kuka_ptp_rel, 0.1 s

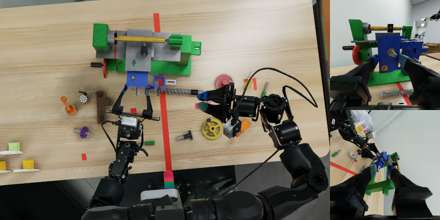R joints 28 61 -46 82 -17 15 62, 288 -104 281, 21 97 -14, 56 0 83, 26. L joints -2 -11 30 62 -15 9 -47, 355 70 189, 93 -25 26, -25 -97 -3, 51. Camera 175 0 1470, 8 -1 -100, -9 -100 0

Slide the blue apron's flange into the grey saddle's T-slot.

R: GRIP(27.1)
L: PTP_REL {A1 -0.72, A2 0.22, A3 -0.02, A4 -0.74, A5 -0.08, A6 -0.23, A7 0.08}
L: GRIP(10.9)
